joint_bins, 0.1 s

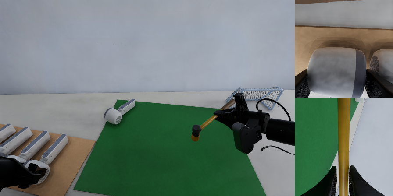R joints -20 106 -34 -71 -57 -71, 383 -236 132, 69 57 -44, 30 32 90, 13. L joints 40 73 -16 -61 25 -83, 224 338 47, 52 -10 -85, 19 98 0, 64. Camera 11 5 470, 81 1 -59, 2 -100 2

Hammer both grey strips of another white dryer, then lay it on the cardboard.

128 128 128 128 128 128 0 135 114 123 149 143 112 164
